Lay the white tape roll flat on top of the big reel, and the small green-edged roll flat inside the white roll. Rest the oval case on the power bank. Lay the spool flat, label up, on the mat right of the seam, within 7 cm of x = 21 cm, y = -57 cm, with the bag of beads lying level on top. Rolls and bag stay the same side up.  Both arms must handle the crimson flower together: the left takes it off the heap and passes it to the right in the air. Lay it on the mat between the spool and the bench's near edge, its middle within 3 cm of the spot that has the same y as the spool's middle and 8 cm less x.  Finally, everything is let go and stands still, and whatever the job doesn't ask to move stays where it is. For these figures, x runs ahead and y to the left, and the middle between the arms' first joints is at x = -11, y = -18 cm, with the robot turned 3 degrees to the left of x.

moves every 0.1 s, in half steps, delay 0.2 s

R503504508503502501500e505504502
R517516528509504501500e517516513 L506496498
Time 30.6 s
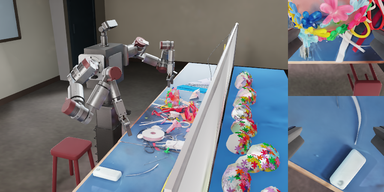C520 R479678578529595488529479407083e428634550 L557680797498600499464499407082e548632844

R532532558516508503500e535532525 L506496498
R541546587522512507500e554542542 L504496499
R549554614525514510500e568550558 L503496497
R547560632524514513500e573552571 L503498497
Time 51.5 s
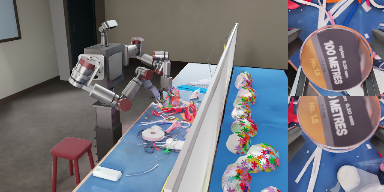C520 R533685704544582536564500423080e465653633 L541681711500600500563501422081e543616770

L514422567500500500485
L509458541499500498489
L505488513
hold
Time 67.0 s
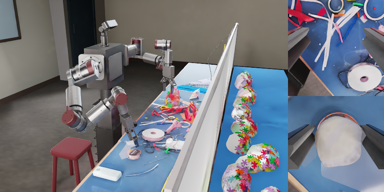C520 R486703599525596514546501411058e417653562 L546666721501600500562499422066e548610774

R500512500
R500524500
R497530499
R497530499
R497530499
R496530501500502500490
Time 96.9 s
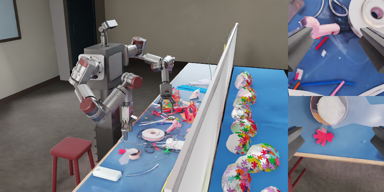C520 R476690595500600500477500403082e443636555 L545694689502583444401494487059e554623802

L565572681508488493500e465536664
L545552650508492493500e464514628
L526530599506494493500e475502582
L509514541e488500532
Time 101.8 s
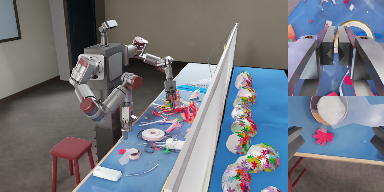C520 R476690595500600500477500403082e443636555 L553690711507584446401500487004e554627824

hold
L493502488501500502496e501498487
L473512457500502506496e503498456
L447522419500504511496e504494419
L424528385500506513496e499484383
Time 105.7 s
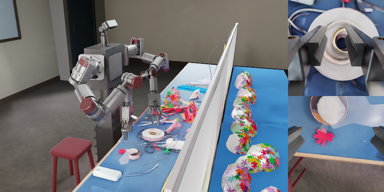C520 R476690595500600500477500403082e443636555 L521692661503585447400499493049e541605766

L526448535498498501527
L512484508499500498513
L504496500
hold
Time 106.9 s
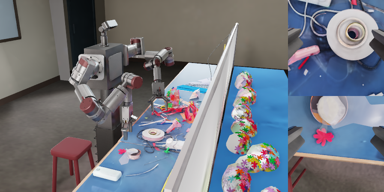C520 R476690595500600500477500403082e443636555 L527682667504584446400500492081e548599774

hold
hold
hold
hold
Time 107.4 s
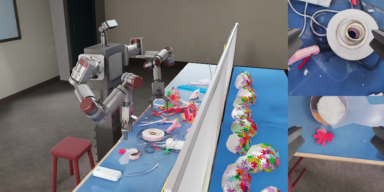C520 R476690595500600500477500403082e443636555 L527682667504584446400500492081e548599774

done
